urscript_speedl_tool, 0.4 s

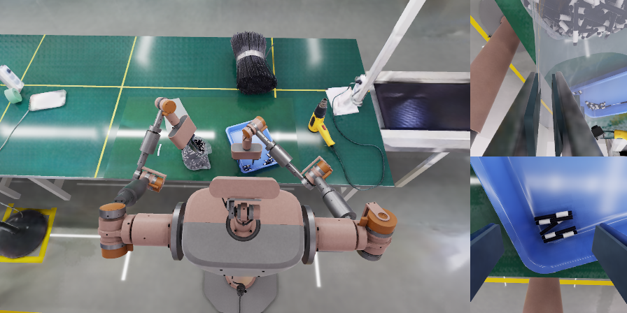R 38 1290 655, 0 100 2, 100 0 -1, 64. L -211 1182 676, 40 88 -27, 39 10 92, 8. Camera 1354, -1 88 47, 100 1 0

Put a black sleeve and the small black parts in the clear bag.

speedl(in_tool([0.000, 0.028, -0.011, -0.02, -0.04, 0.49]), a=5) # right
rq_move(65) # right
speedl(in_tool([0.000, 0.000, 0.000, 0.00, 0.00, 0.00]), a=5) # left
rq_move(245) # left
